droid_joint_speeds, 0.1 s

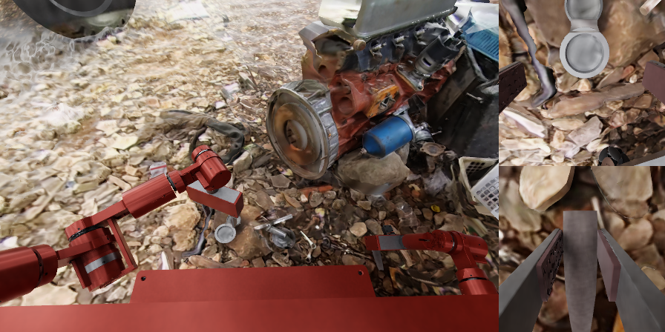R joints 100 -71 -85 -71 23 65 -12, 418 -442 37, 34 3 -94, 1 -100 -3, 27. L joints -124 -107 148 -59 -23 91 -32, 467 97 167, -3 -3 -100, -43 -90 4, 93. Torso joints 108. Base. Camera 114 -1 883, 62 0 -78, -2 -100 -2

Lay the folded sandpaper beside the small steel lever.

[0.27, -0.06, -0.22, -0.24, -0.29, 0.60, 0.02, 0.76, 0.00, 0.00, 0.00, 0.00, 0.00, 0.00, 0.00, 0.00, 0.000, 0.000, 0.000, 0.00]
